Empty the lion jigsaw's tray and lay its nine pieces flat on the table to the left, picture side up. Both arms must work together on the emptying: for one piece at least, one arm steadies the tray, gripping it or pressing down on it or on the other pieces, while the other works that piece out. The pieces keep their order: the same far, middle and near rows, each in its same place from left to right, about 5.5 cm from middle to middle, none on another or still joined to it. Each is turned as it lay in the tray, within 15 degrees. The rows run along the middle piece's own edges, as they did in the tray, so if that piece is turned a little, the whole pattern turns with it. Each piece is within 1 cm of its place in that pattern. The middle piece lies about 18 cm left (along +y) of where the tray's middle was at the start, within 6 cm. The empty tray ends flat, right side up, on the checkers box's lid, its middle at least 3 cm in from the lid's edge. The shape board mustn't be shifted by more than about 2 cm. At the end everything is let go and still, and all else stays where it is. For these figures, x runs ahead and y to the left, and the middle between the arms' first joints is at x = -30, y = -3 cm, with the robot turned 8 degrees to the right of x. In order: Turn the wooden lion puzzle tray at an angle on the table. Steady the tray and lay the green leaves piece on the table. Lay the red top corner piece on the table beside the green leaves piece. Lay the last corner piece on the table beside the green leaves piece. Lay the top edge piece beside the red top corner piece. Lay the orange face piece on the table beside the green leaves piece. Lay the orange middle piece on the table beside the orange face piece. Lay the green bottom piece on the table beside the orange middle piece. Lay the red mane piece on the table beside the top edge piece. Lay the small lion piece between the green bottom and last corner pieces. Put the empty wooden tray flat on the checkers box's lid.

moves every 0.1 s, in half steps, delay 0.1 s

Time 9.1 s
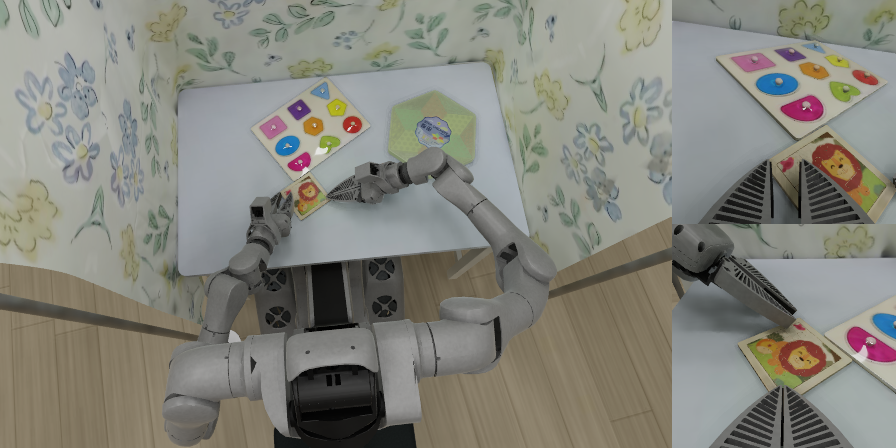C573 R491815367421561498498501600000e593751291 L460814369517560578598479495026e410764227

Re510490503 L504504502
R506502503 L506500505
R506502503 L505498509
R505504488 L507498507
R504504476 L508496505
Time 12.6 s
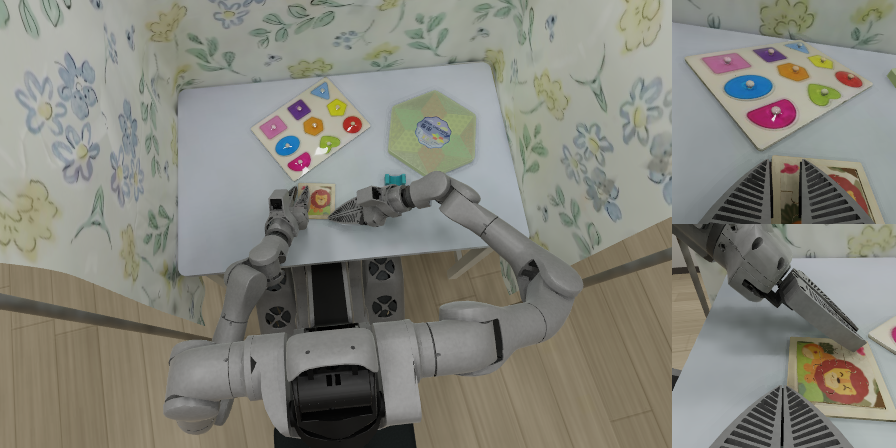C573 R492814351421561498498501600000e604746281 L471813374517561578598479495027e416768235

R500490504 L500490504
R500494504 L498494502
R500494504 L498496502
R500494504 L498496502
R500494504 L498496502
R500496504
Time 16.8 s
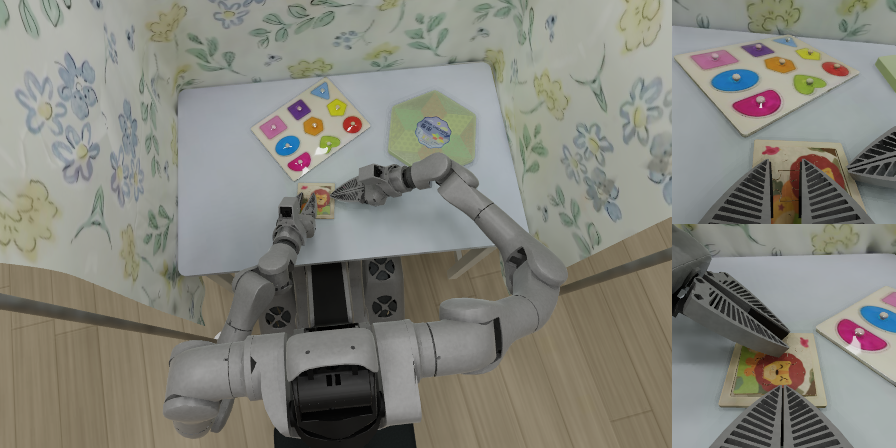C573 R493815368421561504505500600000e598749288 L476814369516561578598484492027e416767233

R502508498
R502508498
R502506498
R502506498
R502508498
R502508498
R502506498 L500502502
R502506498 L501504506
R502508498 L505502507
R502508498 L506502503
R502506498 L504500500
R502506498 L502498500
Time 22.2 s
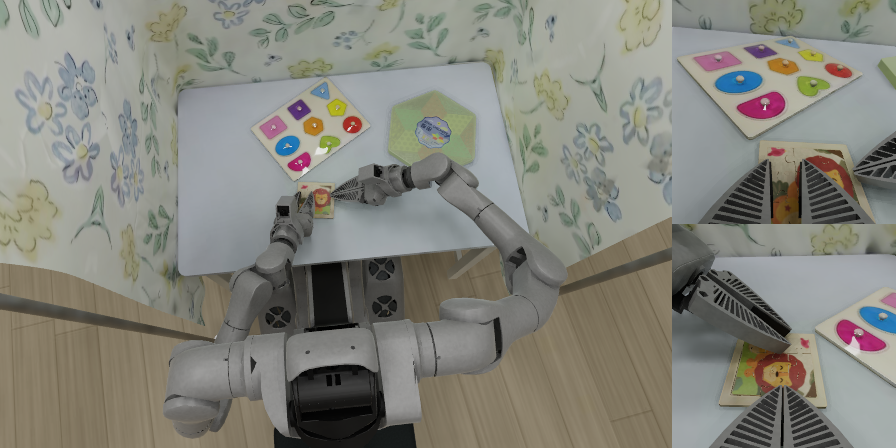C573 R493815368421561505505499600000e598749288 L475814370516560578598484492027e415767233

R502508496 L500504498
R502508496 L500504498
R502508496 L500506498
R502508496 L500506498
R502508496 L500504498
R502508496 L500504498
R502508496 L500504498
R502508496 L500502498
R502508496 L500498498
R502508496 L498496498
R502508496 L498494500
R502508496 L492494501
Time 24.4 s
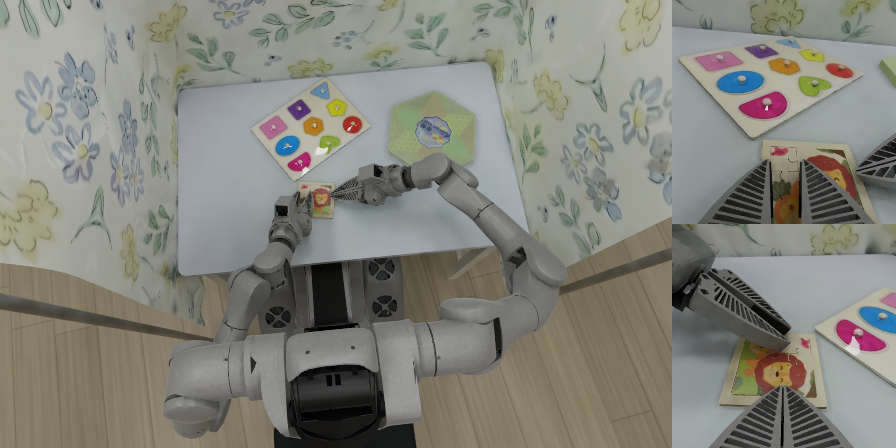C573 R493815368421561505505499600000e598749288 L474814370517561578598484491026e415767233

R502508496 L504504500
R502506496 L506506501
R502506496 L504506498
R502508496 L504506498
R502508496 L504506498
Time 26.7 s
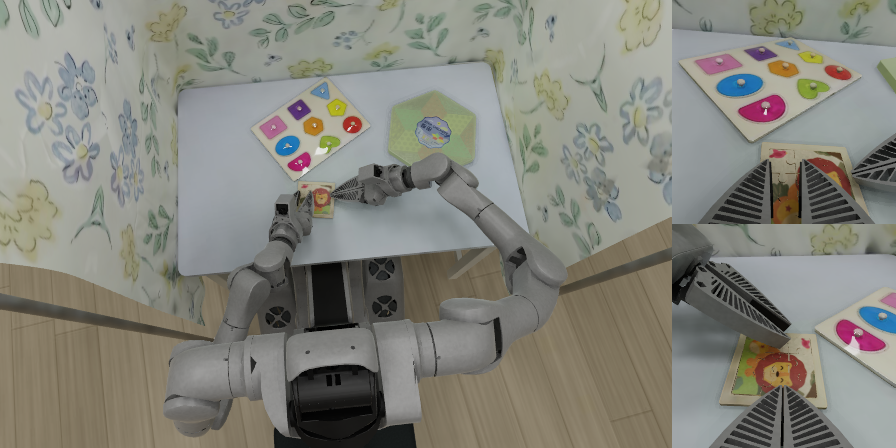C573 R493815368421561505505499600000e598749288 L474812370516561577598484492026e416768234

R502506496
R502506496 L498494502501500508512
R502508496 L498488502502500518512
R502508496 L500494502504500522507
R502506496 L495504506504500522500
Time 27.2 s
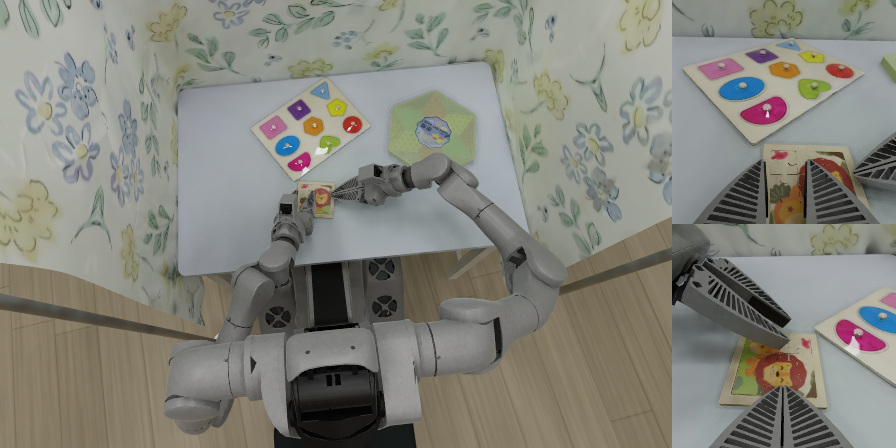C573 R493815368421561505505499600000e598749288 L474811370510561578599494492037e417768236

R502506496 L496508504503500512500
R502508496 L496504502
R502508496
R502506496
R502506496
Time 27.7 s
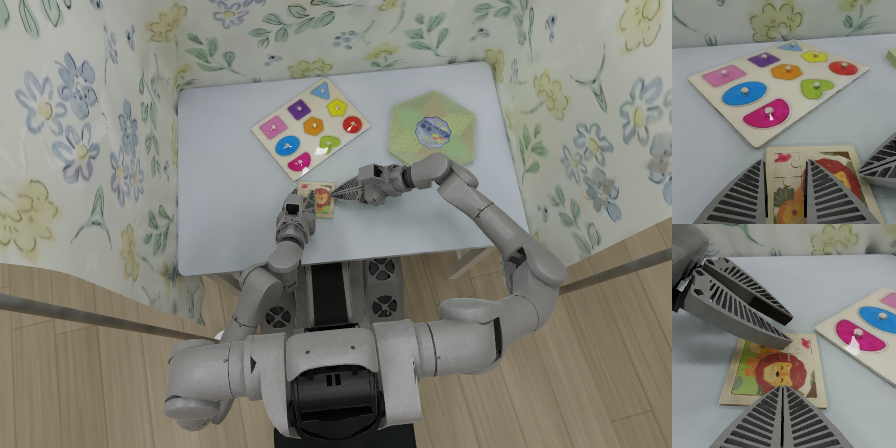C573 R493815368421561505505499600000e598749288 L473811370507561579600499492038e417768238

R502508496
R502508496
R502506496
R502506496
R502508496
R502508496
R502506496 L506504501499502492488
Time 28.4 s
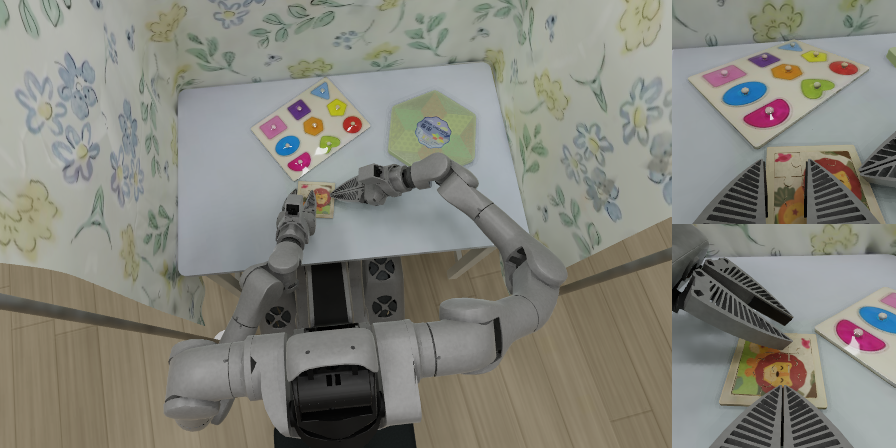C573 R493815368421561505505499600000e598749288 L473812370507561579600499492038e417768237

R502506496 L510506503496506483488
R502508496 L510508503496506480495
R502508496 L510508501496504480500
R502506496 L506510499497502486500
R502506496 L502508500
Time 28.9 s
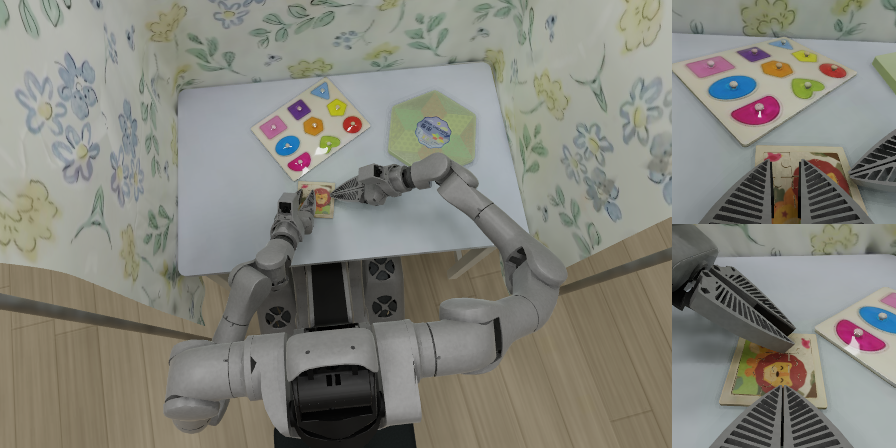C573 R493815368421561505505499600000e598749288 L476813371519561577598485488025e414767236

R502508496 L500508498
R502508496 L500506500
R502506496 L502504500
R502506496 L506504499
R502508496 L508504497
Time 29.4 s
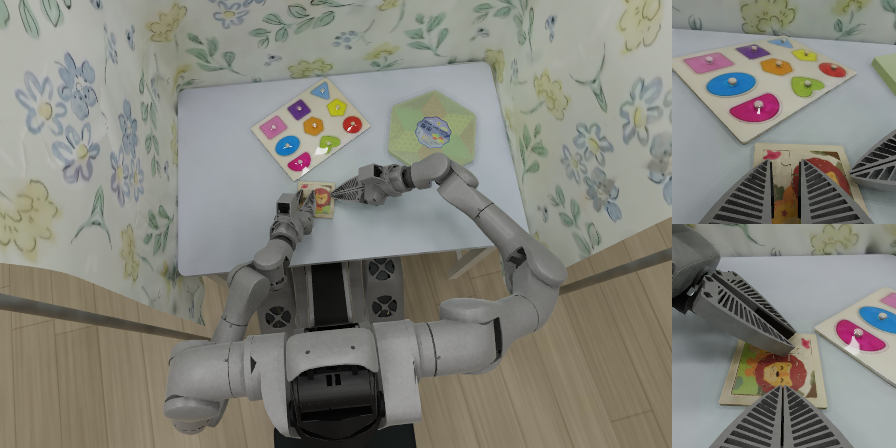C573 R493815368421561505505499600000e598749288 L476814371520560577598484488025e414767235

R502508496 L508504499
R502506496 L504500498
R502506496 L502498498
R502508496 L500496498
R502508496 L498494498
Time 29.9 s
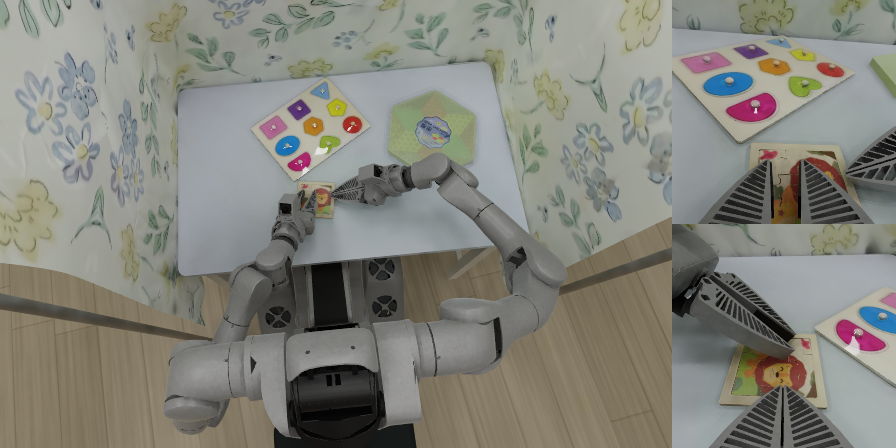C573 R493815368421561505505499600000e598749288 L477814371519561577598484488025e414767235

R502506496 L494496501
R502506496 L488496503
R502508496 L488498501
R502508496 L490498499
R502506496 L494502499
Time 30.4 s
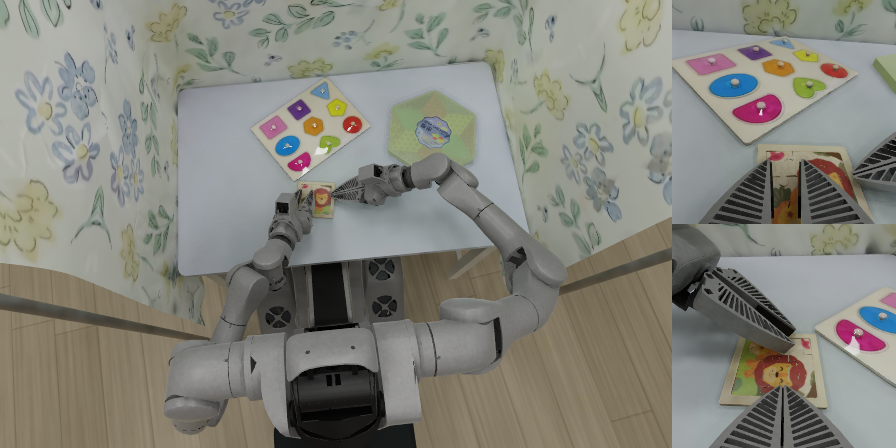C573 R493815368421561505505499600000e598749288 L475814371519561577598484488025e414767235

R502506496 L498504500
R502508496 L500504500
R502508496 L500504500
R502506496 L502504498
R502506496 L504504498
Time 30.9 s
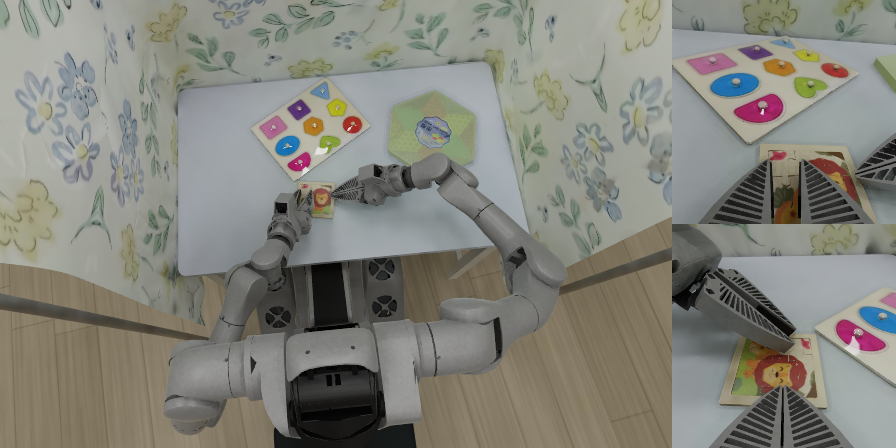C573 R493815368421561505505499600000e598749288 L474814371519561577598484488025e413767235

R502508496 L504504498
R502508496 L504504498
R502506496 L504504498
R502506496 L504504498
R502508496 L504504498
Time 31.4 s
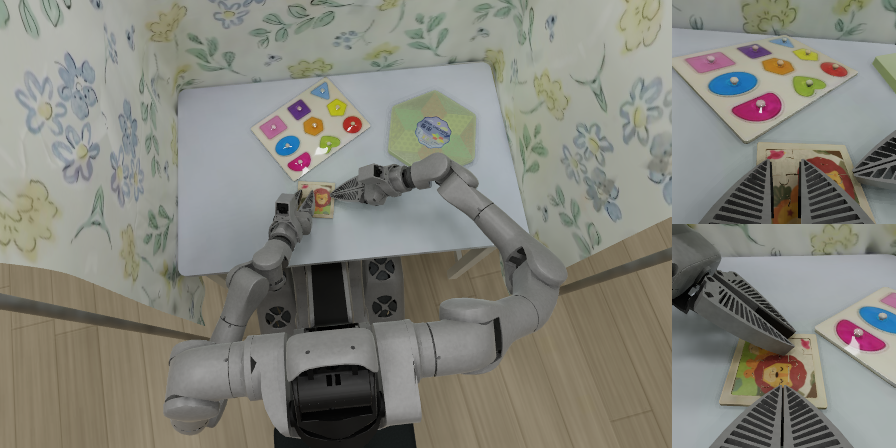C573 R493815368421561505505499600000e598749288 L475815371519561577598484488026e413767235

R502508496 L504502498
R502506496 L504502498
R502506496 L504502498
R502508496 L504502498
R502508496 L502502498
R502506496 L502502498
R502506496 L502502498
R502508496 L504502498
R502508496 L504500498
R502506496 L504498498499500508500
R502506496 L506496499500500516500
R502508496 L508496499502502522500
R502508496 L508494499503502526500
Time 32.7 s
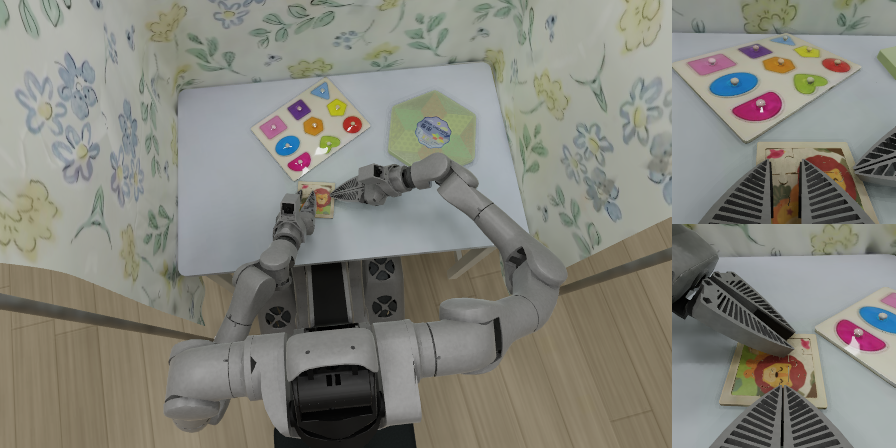C573 R493815368421561505505499600000e598749288 L475815371514562577599492489026e415768237

R502506496 L510494501505502529500
R502506496 L510494501505502527500
R502508496 L510498501503502526500
R502508496 L510500501503502526500
R502506496 L510502501502502522500
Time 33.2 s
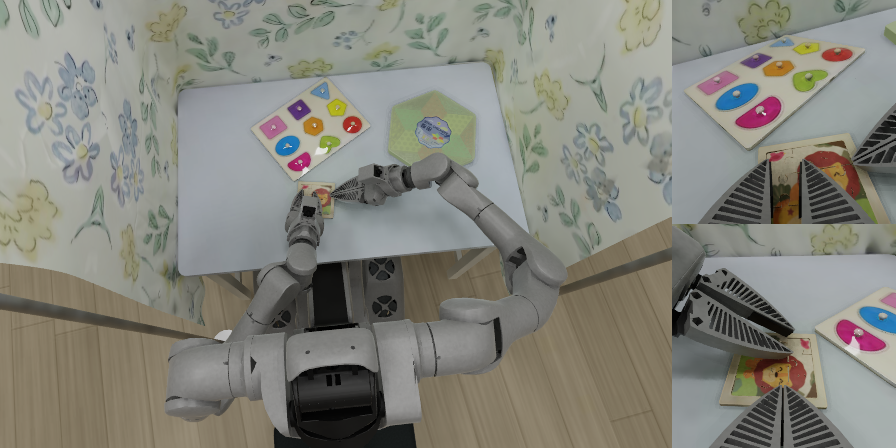C573 R493815368421561505505499600000e598749288 L476814371497560580597521488027e421770245

R502506496 L508504501500500518500
R502508496 L504504500499500510500e526506503
R502508496 L502506500e515504491
R502506496 L502506496498502500495
R502506496 L502506496498502500495
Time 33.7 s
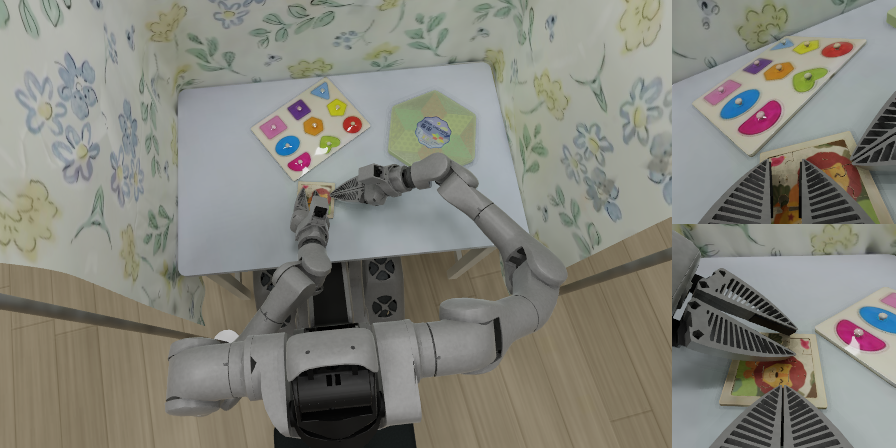C573 R493815368421561505505499600000e598749288 L477813371491558581595530489025e425771248

R502508496 L502506496498500498495
R502508496 L504506496498500498495
R502506496 L504506496498502498495
R502506496 L504506496500502498495
R502508496 L502504496500502498507
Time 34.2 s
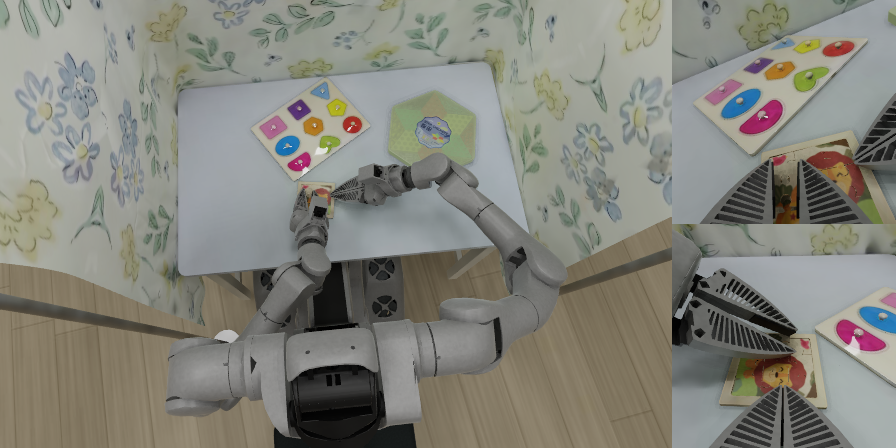C573 R493815368421561505505499600000e598749288 L476814371491558581595530489022e425771247

R502508496 L498502498
R502506496 L500496498
R502506496 L500490498e515502493
R502508496 L500484498e519504494
R502508496 L500480500
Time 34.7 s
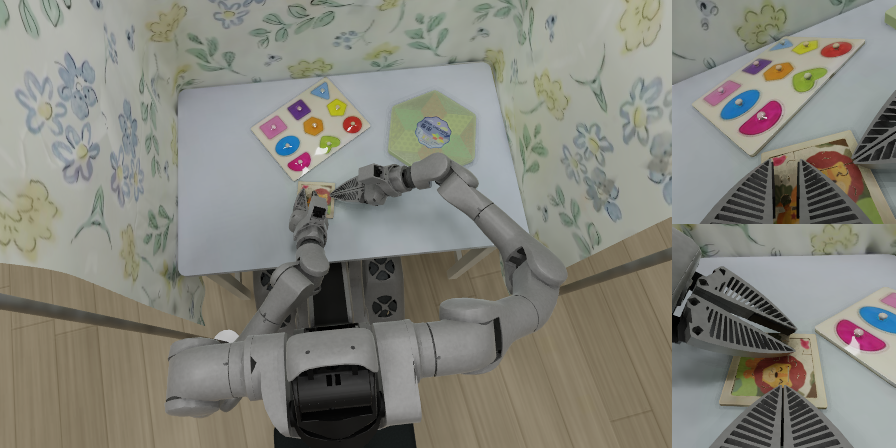C573 R493815368421561505505499600000e598749288 L477813371493559580595529487022e425771247

R502506496 L494484501
R502506496 L494490503
R502508496 L494494503
R502508496 L492494503
R502506496 L492494503
R502506496 L492496503
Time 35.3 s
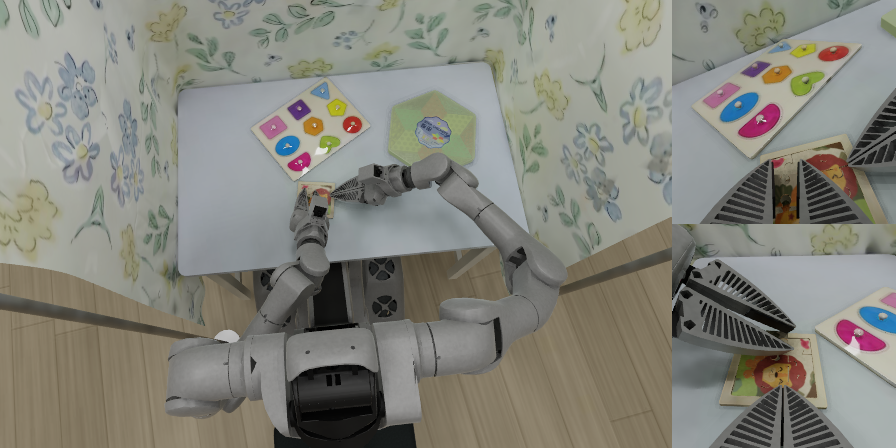C573 R493815368421561505505499600000e598749288 L477811371493559580595529487022e426771246

R502508496 L496498502
R502508496 L498498502
R502506496
R502506496
R502508496
R502508496
R502506496 L488498499500496500500
R502506496 L476496496500494498500
R502508496 L453496485501488494500
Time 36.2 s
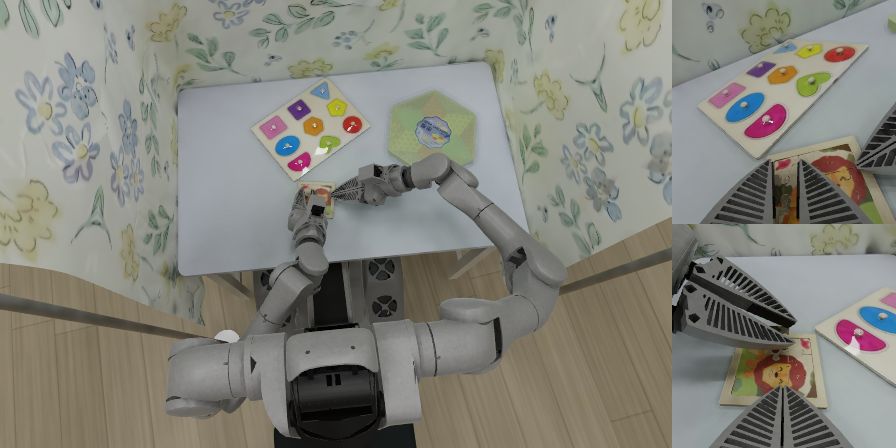C573 R493815368421561505505499600000e598749288 L474810371491559580595529490022e426771243

R502508496 L436500480501484490500
R502506496 L420504472501480488500
R502506496 L411506467499478486500
R502508496 L401508462500474484500
R502508496 L397508460502472482500
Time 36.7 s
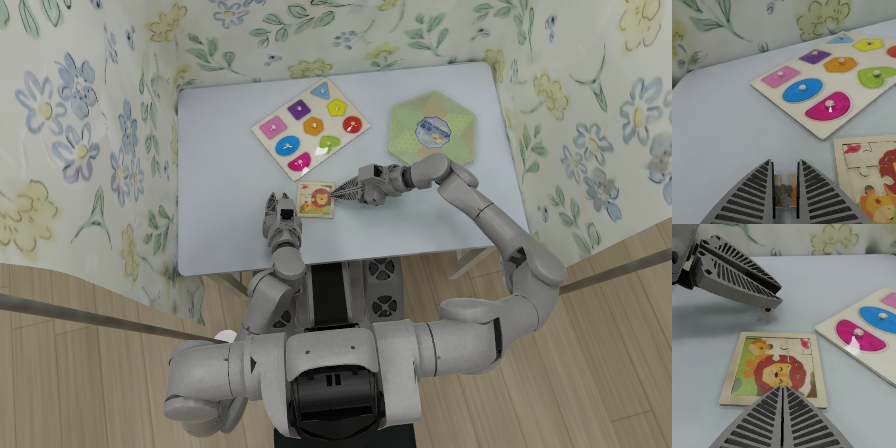C573 R493815368421561505505499600000e598749288 L452809366481558579597521508022e423769232

R502506496 L397510460502472482500
R502506496 L395512462502472482500
R502508496 L401512464502474482500
R502508496 L407512467502476484500
R502506496 L422512472501478486500
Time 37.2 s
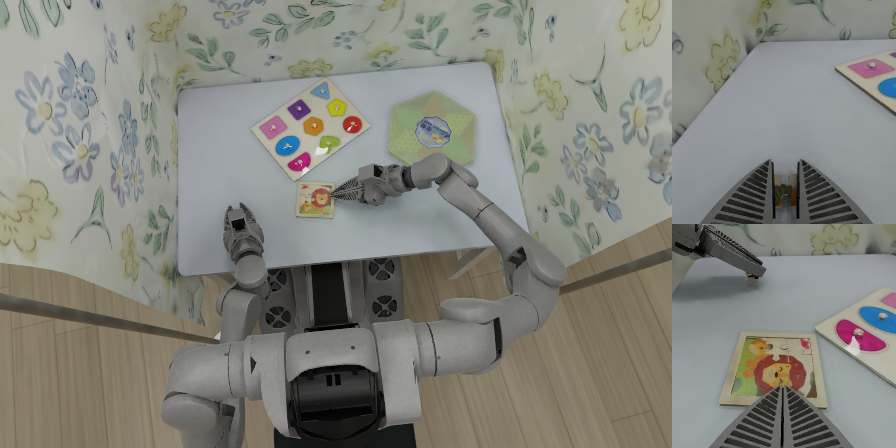C573 R493815368421561505505499600000e598749288 L420811357468560573593507535022e424765215

R502506496 L434512477501482486500
R502508496 L457512486501488490500
R502508496 L477512492501492494500
R502506496 L494516495501496494500
R502506496 L502518498
